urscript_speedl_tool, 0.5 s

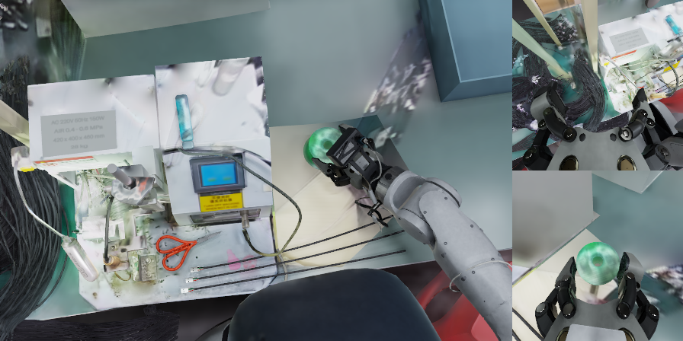R 141 1224 287, -67 45 59, 65 -1 76, 77. L -436 926 102, 18 57 80, 98 -1 -22, 121. Camera 1286, 0 98 19, 100 0 0

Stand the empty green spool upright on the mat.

speedl(in_tool([0.000, 0.001, 0.001, -0.01, 0.00, 0.00]), a=5) # right
rq_move(32) # right
speedl(in_tool([0.000, 0.000, 0.000, 0.00, 0.00, 0.00]), a=5) # left
rq_move(0) # left
